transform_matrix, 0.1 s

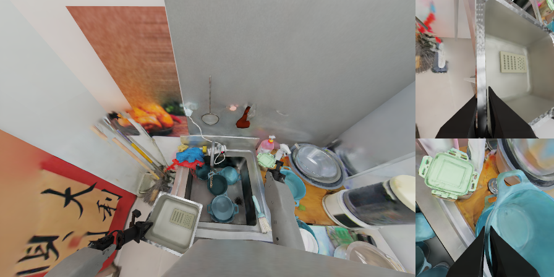R 453 -406 367, 31 -49 -81, -56 -79 27, 8. L 185 390 324, 40 -52 -75, -28 -85 44, 14. Base. Camera 161 57 1159, 62 0 -79, 1 -100 0
right matrix: 0.773 -0.555 0.306 0.453 -0.369 -0.787 -0.495 -0.406 0.516 0.270 -0.813 0.367; gripper: 0.008
left matrix: 0.872 -0.275 0.404 0.185 -0.028 -0.853 -0.522 0.390 0.488 0.444 -0.752 0.324; gripper: 0.014
base: 0.000 0.000 0.000

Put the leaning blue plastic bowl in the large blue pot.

right matrix: 0.772 -0.557 0.306 0.453 -0.370 -0.786 -0.495 -0.406 0.516 0.269 -0.813 0.367; gripper: 0.000
left matrix: 0.867 -0.315 0.385 0.180 -0.072 -0.845 -0.529 0.414 0.493 0.431 -0.756 0.323; gripper: 0.000
base: 0.000 0.000 -0.001
